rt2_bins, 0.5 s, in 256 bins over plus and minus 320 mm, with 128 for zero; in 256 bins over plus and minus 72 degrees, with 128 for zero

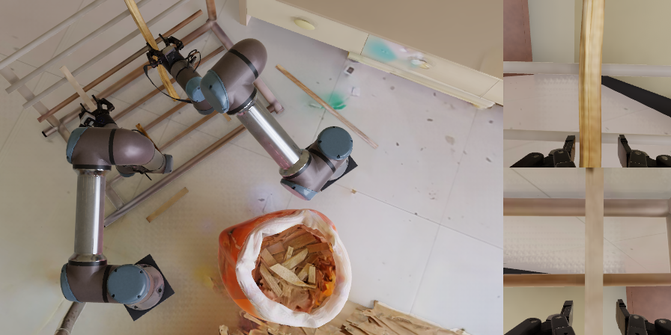R -737 -203 199, -96 -3 -27, 3 -100 0, 50. L -708 125 380, -95 -4 -30, -5 100 3, 50. Camera 278 -132 2172, -21 15 -97, 57 82 0

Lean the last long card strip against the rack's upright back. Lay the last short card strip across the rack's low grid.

0 168 136 123 113 104 109 110 169 168 131 135 95 128 109
